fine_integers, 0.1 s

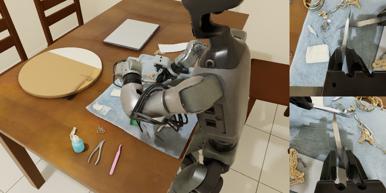R 246 -131 37, 63 16 -76, 32 -95 6, 11. L 312 -40 49, 14 -53 -84, -97 -25 0, 9. Camera -87 554 661, 37 -63 -68, -87 -50 0
24626,-13082,3743,-28535,-4992,-10664,1147,31213,-4019,4855,21448,-16646,6447,894

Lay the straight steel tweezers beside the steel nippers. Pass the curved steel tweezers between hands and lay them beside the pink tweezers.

24964,-14591,3538,-27485,-7575,-10019,0,32695,-3169,4649,20014,-18324,5844,0
